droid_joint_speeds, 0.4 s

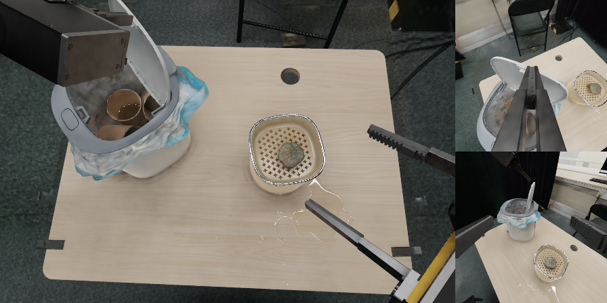R joints 150 -95 -92 -95 40 93 -18, 517 -46 443, 60 71 -37, 76 -65 0, 92. L joints -156 -99 105 -66 -16 86 4, 721 214 402, 63 -32 -71, -46 -89 -1, 0. Camera 439 61 737, 31 3 -95, 4 -100 -2

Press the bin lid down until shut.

[0.00, 0.00, 0.00, 0.00, 0.00, 0.00, 0.00, 0.00, -0.09, -0.06, 0.03, 0.30, 0.01, -0.21, 0.00, 1.00]
